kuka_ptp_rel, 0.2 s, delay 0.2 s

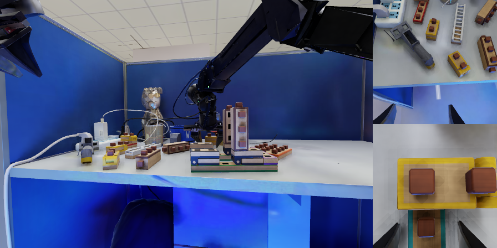R joints 25 146 128 -44 18 31, 564 -100 20, 50 -9 -86, -18 -98 0, 50. L joints -2 44 45 -40 8 8, 263 275 212, 75 -17 -64, -22 -98 0, 45. Camera -54 -23 124, 100 1 -4, 1 -100 -1

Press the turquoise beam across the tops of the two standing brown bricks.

R: PTP_REL {A1 -0.03, A2 -0.11, A3 -0.24, A4 0.15, A5 -0.01, A6 -0.03}
R: GRIP(50.5)
L: GRIP(45.8)
